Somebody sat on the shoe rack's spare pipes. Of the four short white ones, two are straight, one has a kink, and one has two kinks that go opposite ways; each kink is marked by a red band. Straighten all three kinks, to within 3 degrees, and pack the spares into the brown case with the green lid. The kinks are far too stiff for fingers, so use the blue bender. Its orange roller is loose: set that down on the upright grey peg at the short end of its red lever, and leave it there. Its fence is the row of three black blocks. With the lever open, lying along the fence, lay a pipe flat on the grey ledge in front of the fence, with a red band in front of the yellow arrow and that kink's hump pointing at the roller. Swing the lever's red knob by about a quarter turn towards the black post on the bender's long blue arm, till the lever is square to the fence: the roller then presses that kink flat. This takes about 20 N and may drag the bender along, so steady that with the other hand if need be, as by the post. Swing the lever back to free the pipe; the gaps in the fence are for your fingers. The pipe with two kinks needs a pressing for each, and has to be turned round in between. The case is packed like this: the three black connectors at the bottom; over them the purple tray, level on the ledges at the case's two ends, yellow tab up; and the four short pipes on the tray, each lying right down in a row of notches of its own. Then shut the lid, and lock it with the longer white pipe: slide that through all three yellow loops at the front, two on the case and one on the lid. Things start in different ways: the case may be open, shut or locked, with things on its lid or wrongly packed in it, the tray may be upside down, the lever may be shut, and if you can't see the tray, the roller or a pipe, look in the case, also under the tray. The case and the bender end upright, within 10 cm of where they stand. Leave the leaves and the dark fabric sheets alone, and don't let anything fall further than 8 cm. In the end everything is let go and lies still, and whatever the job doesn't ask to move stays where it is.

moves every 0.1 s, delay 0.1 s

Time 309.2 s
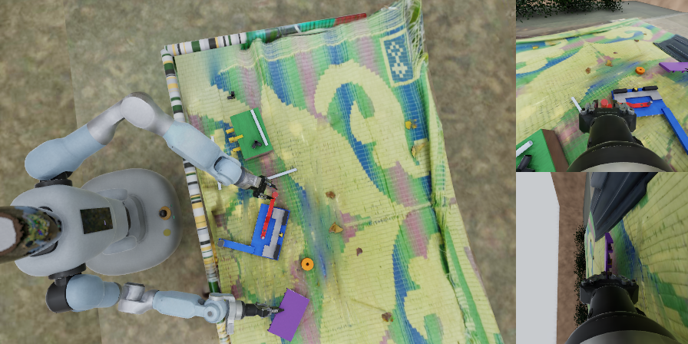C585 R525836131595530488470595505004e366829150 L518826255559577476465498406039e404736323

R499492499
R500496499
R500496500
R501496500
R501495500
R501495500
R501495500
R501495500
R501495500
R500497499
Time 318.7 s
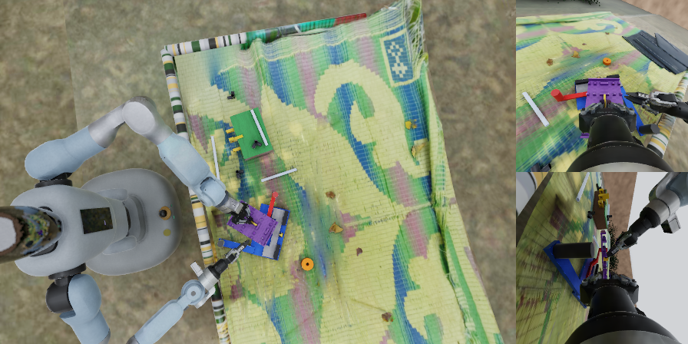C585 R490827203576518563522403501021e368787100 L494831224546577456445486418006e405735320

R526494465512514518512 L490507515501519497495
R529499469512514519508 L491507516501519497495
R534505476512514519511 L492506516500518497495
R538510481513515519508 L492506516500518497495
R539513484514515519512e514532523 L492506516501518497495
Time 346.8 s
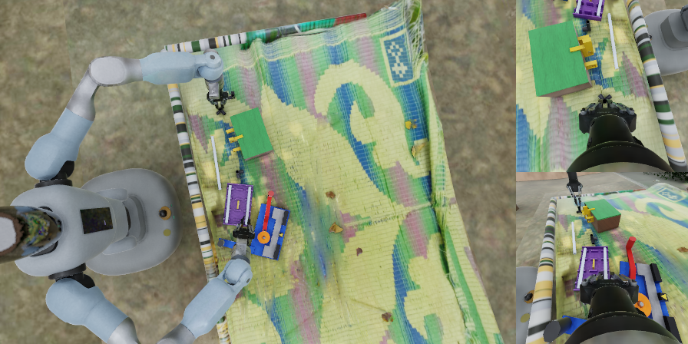C585 R486842231507577563599501487017e425738127 L456846351501597475400500495014e373740353

hold
hold
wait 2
L500500500500500500514
L500500500500500500511
L500500500500500500509
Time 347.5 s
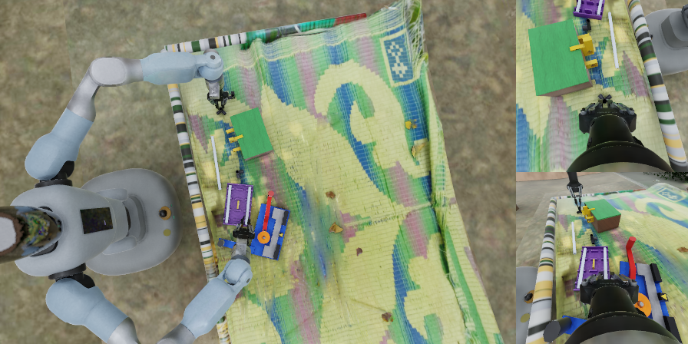C585 R486842231507577563599501487017e425738127 L456846352501597475400500495023e374740353

hold
hold
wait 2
L500489499501500499500
L500478498
L503470490504498492509
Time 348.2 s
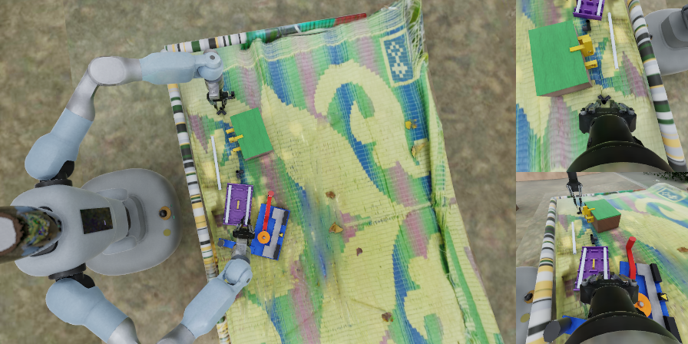C585 R486842231507577563599501487017e425738127 L456841351504597477400503493025e367737356

L504469482508495487509
L501472467510494482518
L502475459511495479514
L499482455511495479521
L500486455511495478514
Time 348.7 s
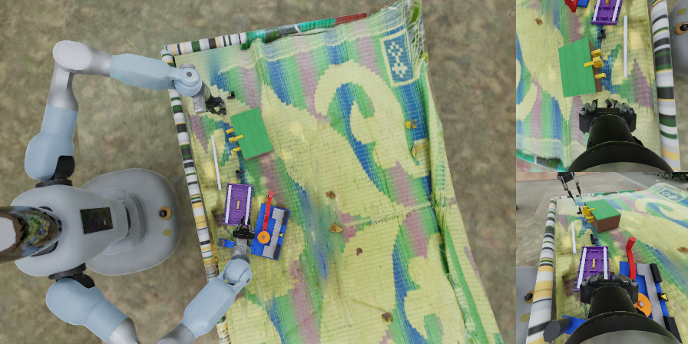C585 R486842231507577563599501487017e425738127 L459830341536593498408535483047e351732361

L500491455510495478518e475517507
L499494456509495478512e488519505
L499500456509495478513
L497504457509495478507
L498504472514492475505e592436452
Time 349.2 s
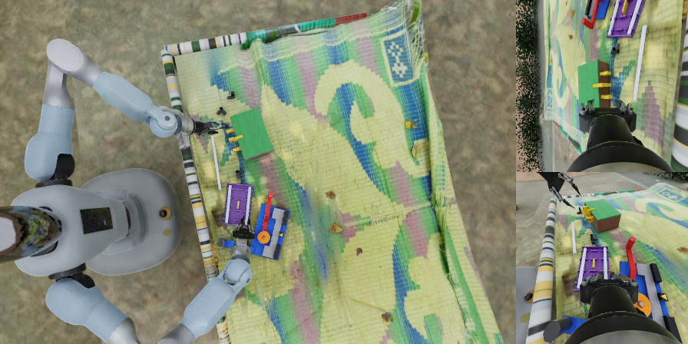C585 R486842231507577563599501487017e425738127 L463828319566574512428567481070e351732360

L495506481517489472500e602473447
L492508486516489475500e594498451
L489510487515491478500e583517457
L488508491512494485500e559519468
L489507493508497492500e535515480
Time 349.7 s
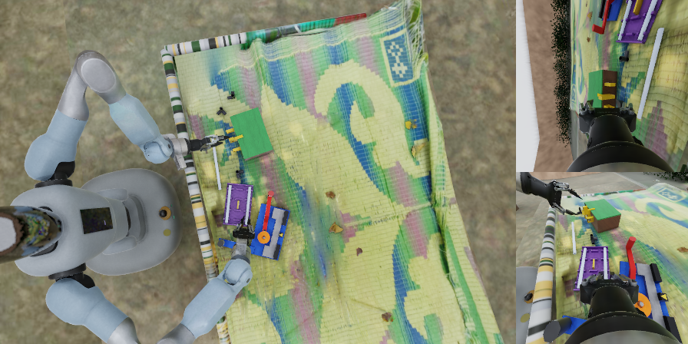C585 R486842231507577563599501487017e425738127 L464829313583547530455588486071e375723348

L493507493
hold
hold
hold
L508505502
L516510505
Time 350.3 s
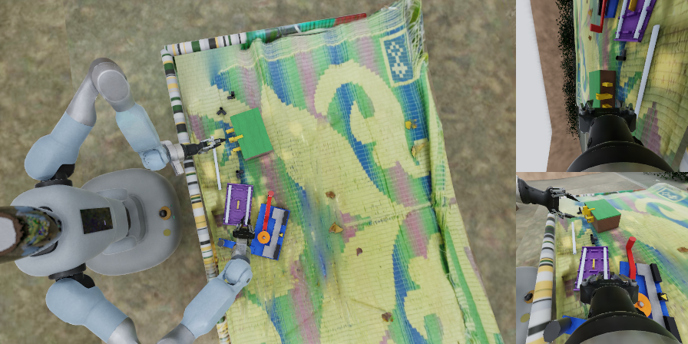C585 R486842231507577563599501487017e425738127 L463832311583546531455589488071e384726343

L523512509e519495482
L525513510e523493477
L523510511
L520509511
L511506506e511497488
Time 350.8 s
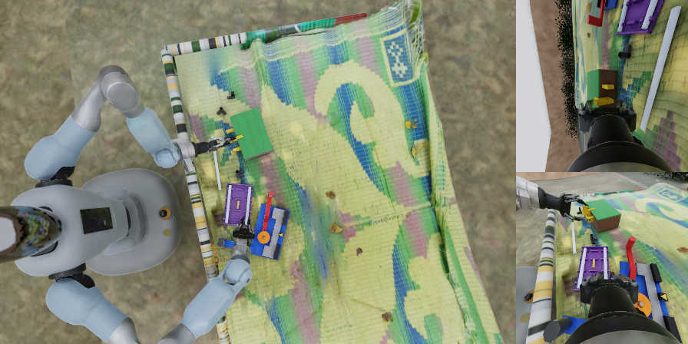C585 R486842231507577563599501487017e425738127 L473838315583546531455589488071e390725337

L504502503e508495490
L501491501500500502500
L500484501499499504500
L501475499499500504500e494461486
L501473499498500505500e494455481
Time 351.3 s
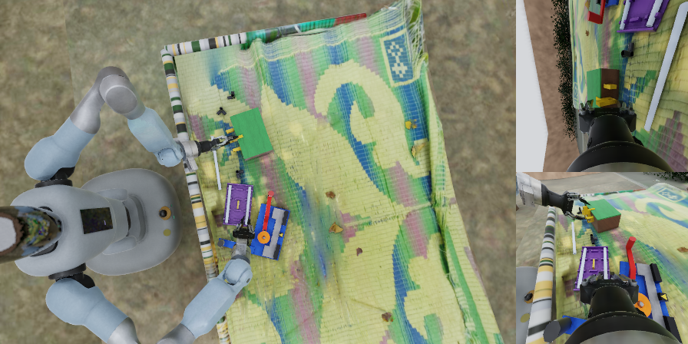C585 R486842231507577563599501487017e425738127 L473834315580552530450585485072e389714331

L505465500498500506500
L508460501498500506500
L512457503498500506500e478450479
L515457504498500506500e480452473
L520457506499500506500
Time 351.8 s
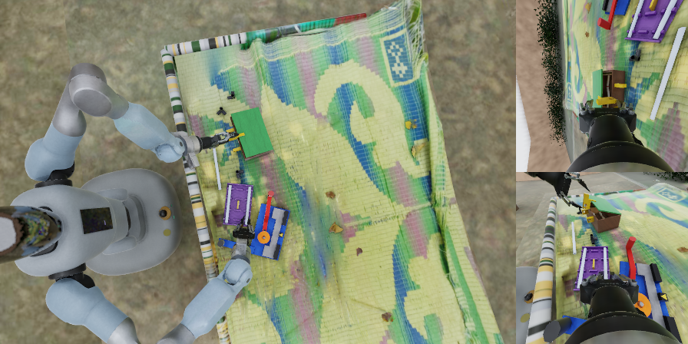C585 R486842231507577563599501487017e425738127 L475819315571564528438576482072e383696324

L523459508498500505500
L527461510498500505500
L528463511498499506500e492481481
L531465512498499506500e498487482
L533467513498499505500
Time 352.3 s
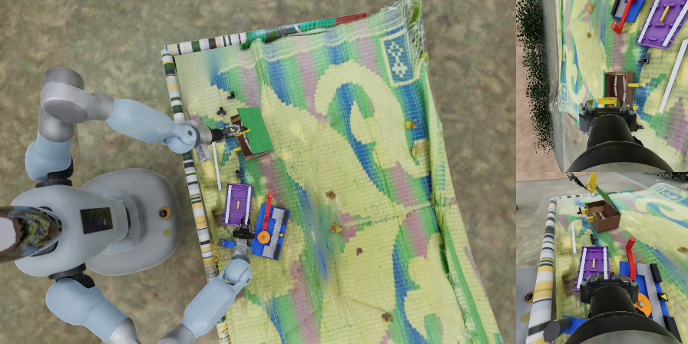C585 R486842231507577563599501487017e425738127 L485805317561576524428565478072e378685316

L535471514498499506500
L535475514498499506500
L537479515498500506500e518515500
L537483515498500506500e522521504
L537486514498499506500
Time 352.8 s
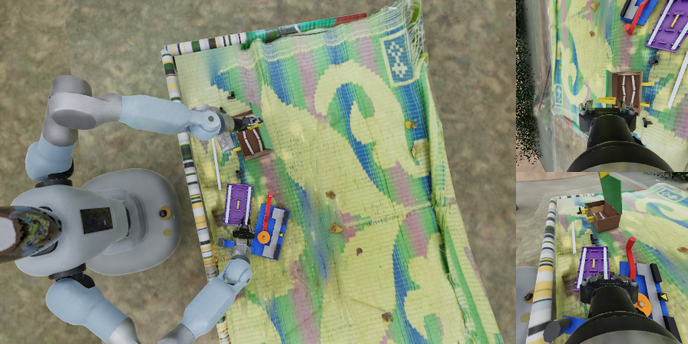C585 R486842231507577563599501487017e425738127 L502795323548585520418552474072e385689312

L533490513498499505500
L527492510499499503500e520523502
L521495510499499503500e516523506
L518497506
L515498507499500501500
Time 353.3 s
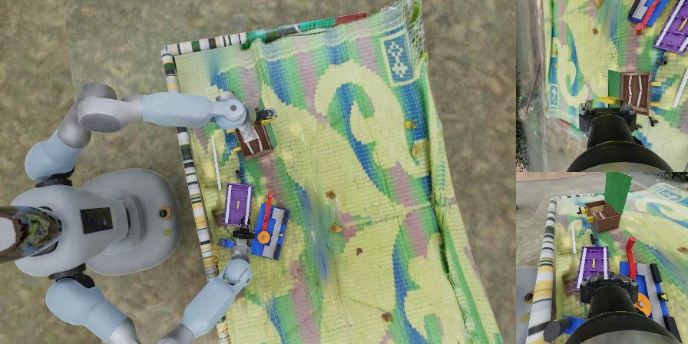C585 R486842231507577563599501487017e425738127 L513793327542589518415546472072e394699311

L511499505500500502500
L510499505
L509499505500500501500e508515504
L507499505500500502500e508516505
L508499504498499501500
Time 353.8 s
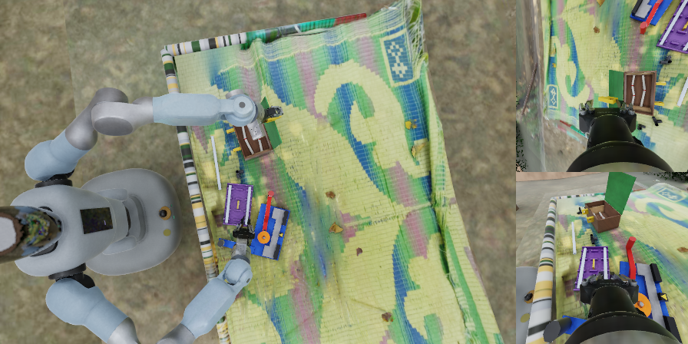C585 R486842231507577563599501487017e425738127 L516793328539590518414543472072e398704310

L508499504499499501500
L505499503
L502499502
hold
hold
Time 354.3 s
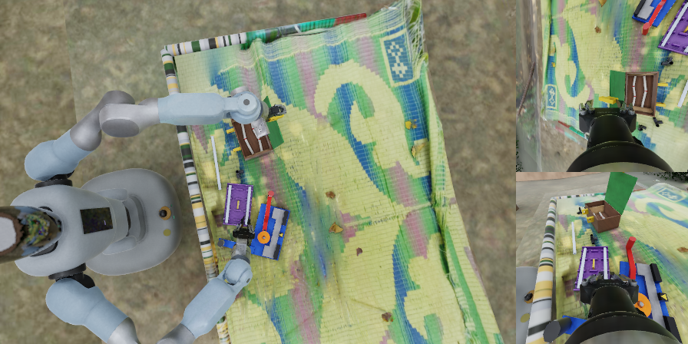C585 R486842231507577563599501487017e425738127 L518793329538591517414542471072e400707310

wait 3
L494489499
L489479496
L483476497499501503492
L477482499499502506492
L471499505498502510477e493499512
L466511506497503513481e498508514
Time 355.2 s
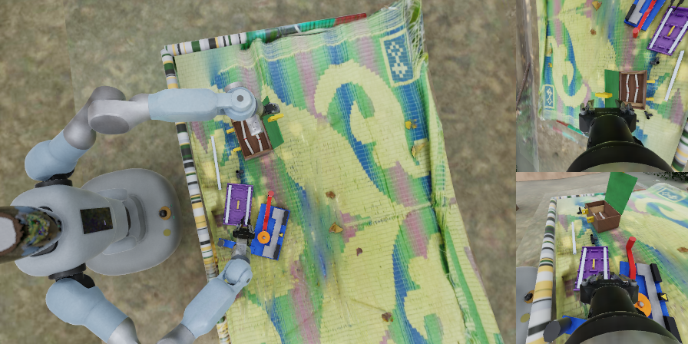C585 R486842231507577563599501487017e425738127 L508785329530594516410533473060e397703312

L467531505495503514472
L468543505496503514481
L468554507496502514479
L469557508496502513488
L473559507496502511490e508533514
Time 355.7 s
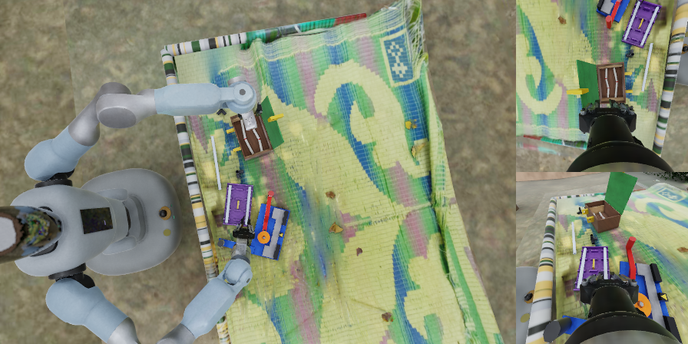C585 R486842231507577563599501487017e425738127 L490809332505600507403507477023e399713318

L476560505497502510495e508536513
L479559501496502509500
L481557501497502508500
L486543503498501506500
L490531502499500504500
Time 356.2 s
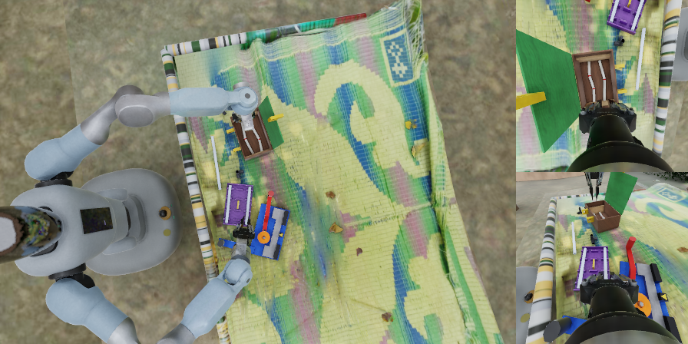C585 R486842231507577563599501487017e425738127 L481834334492600503402493480020e403726321

L497514501
L500505499
L502500499
hold
hold
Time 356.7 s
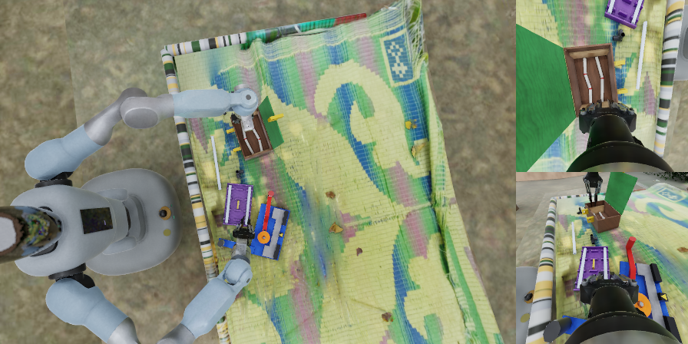C585 R486842231507577563599501487017e425738127 L480837334491600503402492480020e404731321

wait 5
L500508499
L500516499
L499524498
L500526499
L500522499
L500517499
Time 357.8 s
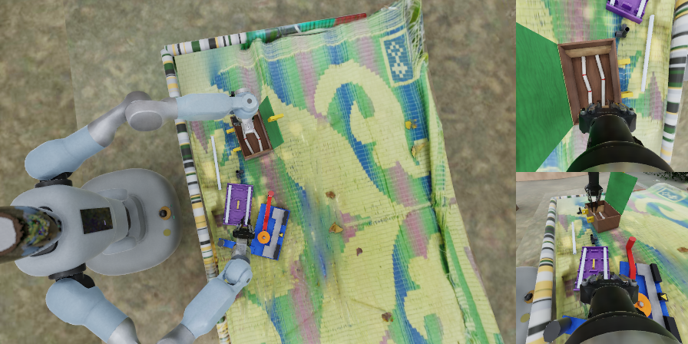C585 R486842231507577563599501487017e425738127 L480847334491600503402491480020e405736320

L501510499
L500507500
L500503500500500500480
L500501500500500500480
L501500500500500500488
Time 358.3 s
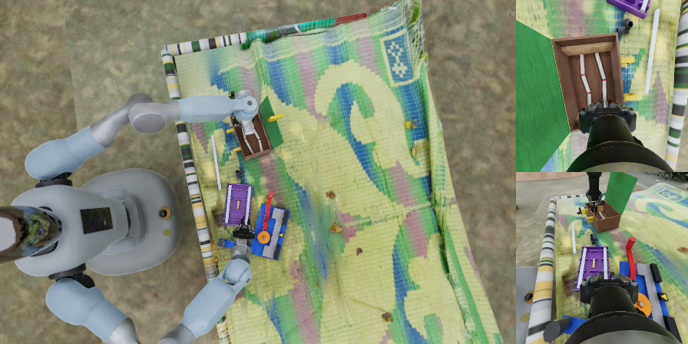C585 R486842231507577563599501487017e425738127 L480851334491600503402492480010e406739320

L501500500500500500491
L500499499499500500491
L499499499499500500491
L500489500
L500478500
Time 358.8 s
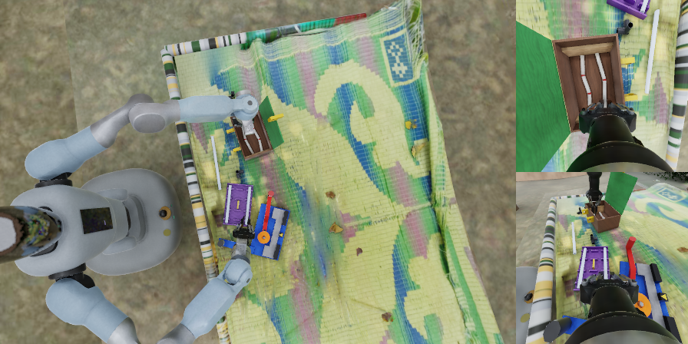C585 R486842231507577563599501487017e425738127 L480850333490600502402491480010e406738320

L502467500
L501464500
L500463501
L500464501
L504464496500502499491
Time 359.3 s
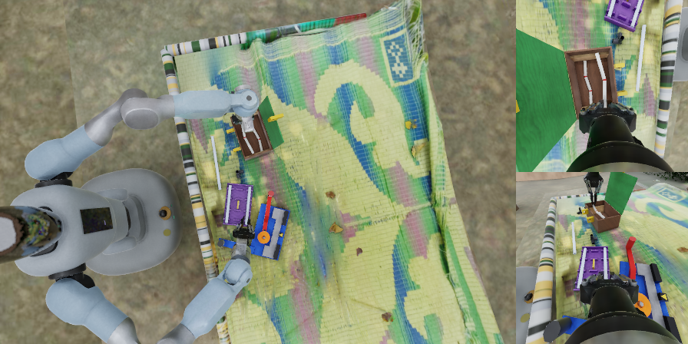C585 R486842231507577563599501487017e425738127 L481833333491600502402491480010e404728320

L507464490500504498491
L513460478500507496491
L518456469499510495491e495478496
L522463463499512494491e497483494
L524473459498513493491
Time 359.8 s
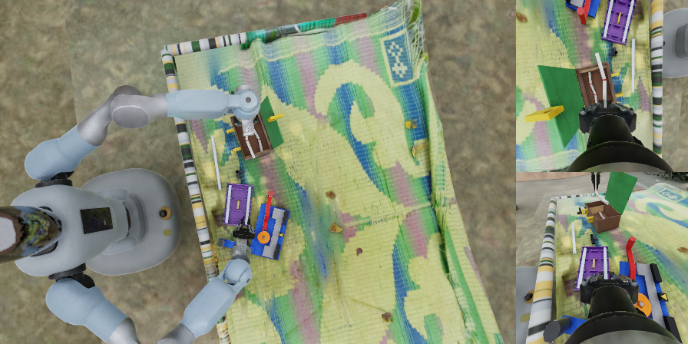C585 R486842231507577563599501487017e425738127 L488814322498600502400498493010e402719317

L526492454498515492491
L528504450499516491491
L525522452500516493491
L523533454500515494491
L518546463500512495491e513529494
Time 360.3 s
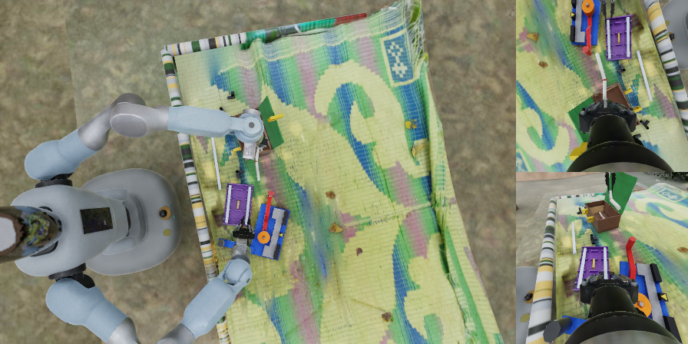C585 R486842231507577563599501487017e425738127 L501819298512599499403513520010e406721311

L516551469500510495491e511535497
L513553471499508496491
L511550474500507496491
L508539484500505497491
L503531493e504527498
